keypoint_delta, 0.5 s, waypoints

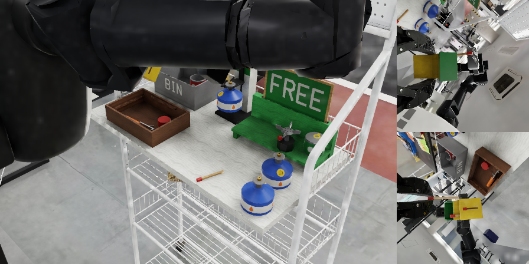R -36 376 934, -56 42 71, -74 -64 -20, 7. L -113 426 906, 63 -20 -75, -66 -64 -38, 52. Camera 720, 0 57 82, 100 0 0

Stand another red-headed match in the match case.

R494506513479461506492470504 L500500500527526515473474484
